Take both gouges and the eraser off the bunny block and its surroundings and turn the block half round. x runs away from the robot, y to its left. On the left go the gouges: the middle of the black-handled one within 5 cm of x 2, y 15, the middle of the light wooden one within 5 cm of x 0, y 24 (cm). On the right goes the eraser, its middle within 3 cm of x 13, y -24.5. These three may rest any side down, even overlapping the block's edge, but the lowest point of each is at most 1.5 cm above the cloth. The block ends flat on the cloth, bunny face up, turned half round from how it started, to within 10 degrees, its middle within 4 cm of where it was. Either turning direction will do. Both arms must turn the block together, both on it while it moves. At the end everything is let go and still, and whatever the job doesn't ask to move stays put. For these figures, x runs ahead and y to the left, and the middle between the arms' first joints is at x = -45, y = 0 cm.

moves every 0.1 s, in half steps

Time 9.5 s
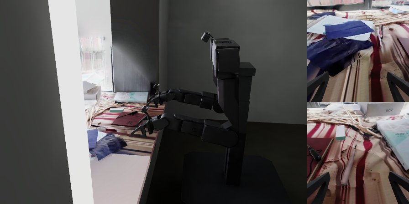C520 R491656690409539512514501599099e611650684 L475653578408537513515503599099e591649548

R490498489501492496460 L494490489492508489460
R479494481503486492460 L492482475482516476460
R468486476505484491460 L478454459477518481460
R460478475505480493473 L474444457478518485460
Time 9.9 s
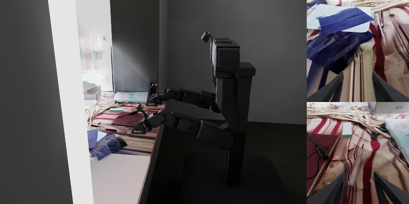C520 R488655685411545504505500600044e607650686 L474651574419555517526509596041e584646540

R462484475505480491489 L478456461479518481460
R467492479506480487500 L480460458479518479468
R464492473506478487500 L478458457477518481487
R462490475506480489500 L478462459477518481500
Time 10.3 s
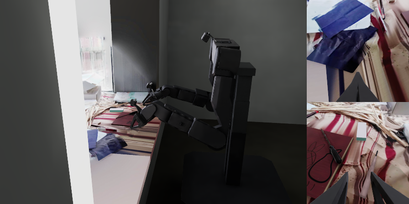C520 R482653678415552492489497599037e598649691 L472644568432571518542517589000e570640528

R462492477504480489500 L480468462478518477500
R464494475504480487500 L480474462478518475500
R465494479506480487500 L478472461476518477500
R464492477506480487500 L480474460476518475500e429414429
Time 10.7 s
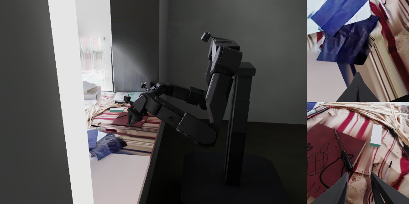C520 R477652671422560481474497597037e588647694 L470638563449585516558520579000e556629519

R465494479506480487500 L482474460478518473500e431404427
R464494477506480487500 L482476448472518474500
R465498479506482487500 L480476456476516475500
R463496479506482487500 L483480452472516474500e431338431
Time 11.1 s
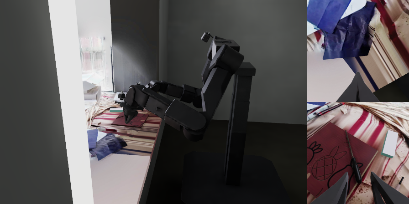C520 R471651664431567472460497591037e576643697 L467633557468594509573518566000e542606506

R465500479506480487500 L484476444472516474500e436336451
R464500477506480487500 L484476444472516474500
R477504493505490491500 L488490461482506484500
R484512500503492492500 L489492467486504486500e472424500
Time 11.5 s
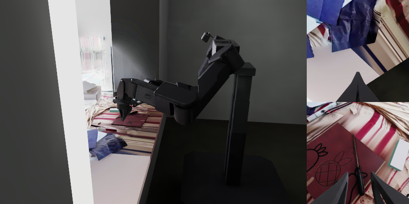C520 R467651659440572466449498586037e567639698 L465628552483599498582515556000e532582501

R492520499503490490500 L497496468485510480500e470414502
R487516506505490491500 L485478456482506484500
R489506510503494495500 L489486467491500491500
R494510515505498495500 L496500472493500491500
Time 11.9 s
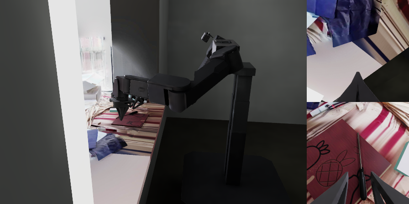C520 R466653658445574463444500583037e564638699 L463625548491599490585513550000e527570502

R498514512503496493500 L501500478492504489500e487458508
R496514513503494495500 L493488477491504491500
R494512517505496495500 L491486481493504491500
R496514517503496495500 L495494482495504491500
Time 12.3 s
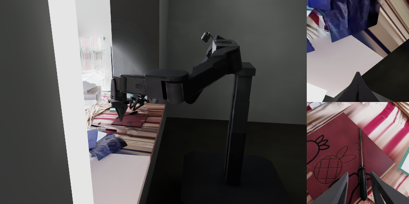C520 R467656658449577461440501580037e563637700 L463624543499599484588509546000e524562504

R496510513501494496500 L494496489495504493500
R494508517 L496496499e488474514
R492500515 L496500501e491484509
R494498513
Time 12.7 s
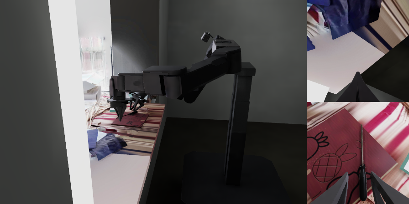C520 R467657658452578460438502578037e563636701 L462623542501598482589508545000e522558505

R494498511 L499502504
R494498511 L499502506
R495498509 L499502506
R497498505 L499502504
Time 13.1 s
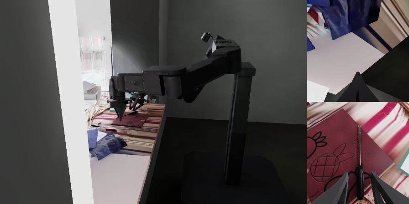C520 R466657659451578461438501579037e562636702 L462623542501598482589507545000e522558506

hold
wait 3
R505504503
R507506507
R512510510
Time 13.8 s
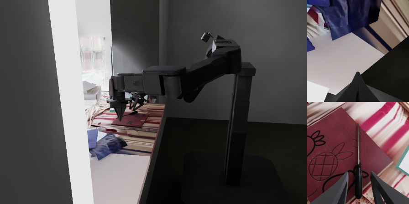C520 R466657661451578461438500579037e562635703 L462623542501598483589507545000e522558506

R515514508
R513510504
R510516503
R512522500
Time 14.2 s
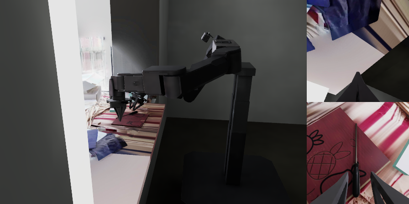C520 R466657662450577461438500578037e563635704 L462623542501598483589507545000e522558506

R512526500
R514532500
R514536502
R516532502
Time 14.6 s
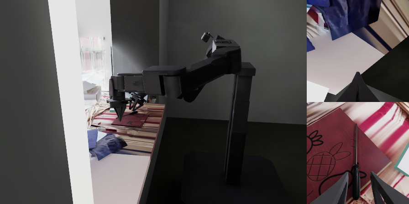C520 R465658661450577460438500578037e563635704 L462623542501598483589507545000e522558506

R516532502503502495500
R516532500
R518534497
R520534497
